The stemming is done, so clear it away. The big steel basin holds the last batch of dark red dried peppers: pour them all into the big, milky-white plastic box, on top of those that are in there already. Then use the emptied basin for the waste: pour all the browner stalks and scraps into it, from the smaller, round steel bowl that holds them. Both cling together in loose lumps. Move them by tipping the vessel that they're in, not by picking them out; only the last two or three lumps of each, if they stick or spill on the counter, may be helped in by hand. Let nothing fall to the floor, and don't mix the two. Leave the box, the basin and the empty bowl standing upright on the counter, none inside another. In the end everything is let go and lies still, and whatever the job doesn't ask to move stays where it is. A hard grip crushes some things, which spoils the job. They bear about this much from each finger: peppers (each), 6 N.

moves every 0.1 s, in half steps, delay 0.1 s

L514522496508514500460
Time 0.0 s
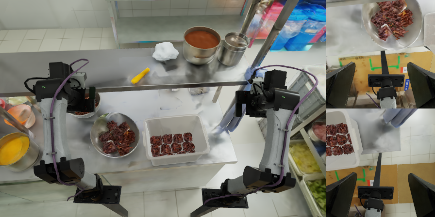C555 R596668364499586550600502498087 L425671369502589545600498499087

L525544493516526501460
L539556488527538502460
L546540499541546502482
L550536508545548503488
L549540512543546502500
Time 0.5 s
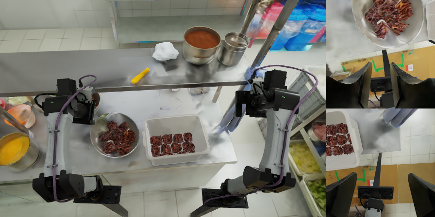C555 R596668364499586550600502498087 L431687362510587548598498483030

L544538513537542501500
L544540515534540499500
L546540515533540501500
L548542514531540501500
L549544512529540500500
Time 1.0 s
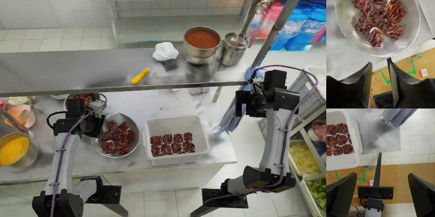C555 R596668364499586550600502498087 L438702358521582553592501461030

L549542512527540500500
L549546510527540500500
L552548509525542499500
L554548507525542499500
L554542509525540499500
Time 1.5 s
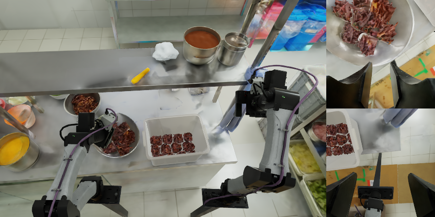C555 R596668364499586550600502498087 L446718355532580551582504442030

L557540506525542499500
L557538504525544499500
L553532505523540499500
L554530501523540499500
L552526501521538498500
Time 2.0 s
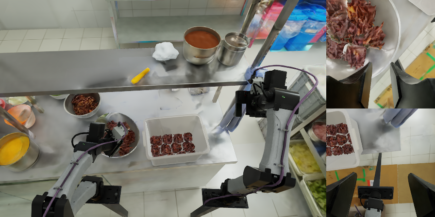C555 R596668364499586550600502498087 L454732351542578546566509425030

L550524500520536497500
L538510505518528495500
L536504506518524495500
L534504504516524496500
L533506501514524496500
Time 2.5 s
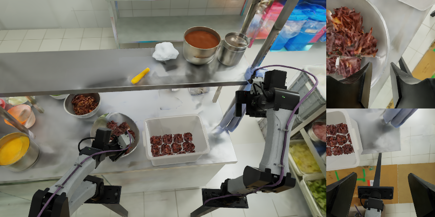C555 R596668364499586550600502498087 L459738349548577543554513417030

L529504502512520495500
L527502502512518495500
L529500502510518495500
L527500502509518496500
L525500501509516496500
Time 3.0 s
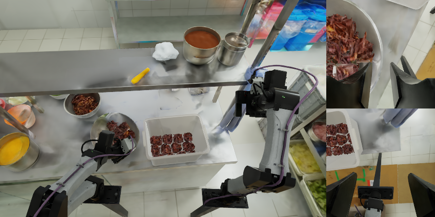C555 R596668364499586550600502498087 L462741347551576540546515413030

L523498500509516496500
L520496504507512496500
L515492506508508494500
L515490506506508493500
L515490504506508493500
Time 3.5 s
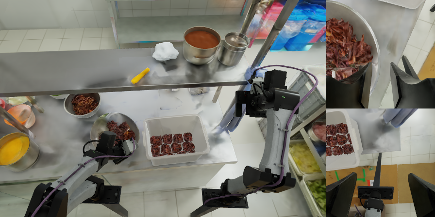C555 R596668364499586550600502498087 L463742346552576539543517411030

L513490504506508495500
L512490503506506495500
L510492503505504497500
L506494502
L504496501
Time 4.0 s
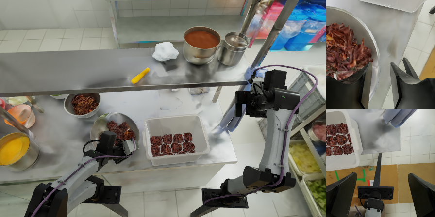C555 R596668364499586550600502498087 L465741347555574539540518410030

hold
hold
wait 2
L499518510
L500536521502500499500
L498554522
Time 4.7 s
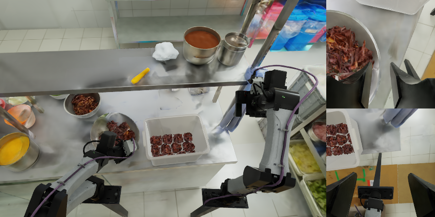C555 R596668364499586550600502498087 L465742348555573540540519410030

L494560519
L493550523504498499500
L497532530509498496500
L500500500500500500500
L500500500500500500500
